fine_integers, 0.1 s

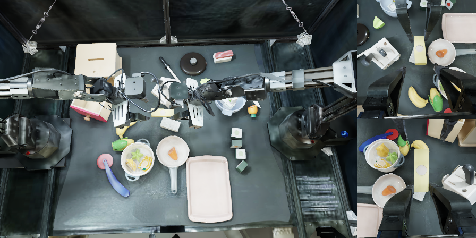R 45 -12 158, -3 71 -71, 100 5 1, 24. L 46 70 197, 2 -65 -76, -100 -3 0, 52. Camera -236 -19 891, 33 -2 -94, -4 -100 0
4537,-1240,15822,-17055,-18063,-7178,2448,4553,6967,19674,18447,-17862,6713,5198

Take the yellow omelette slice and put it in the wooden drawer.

4798,-731,16923,-17002,-17761,-7402,1142,4175,4575,18298,18301,-17861,6731,4534
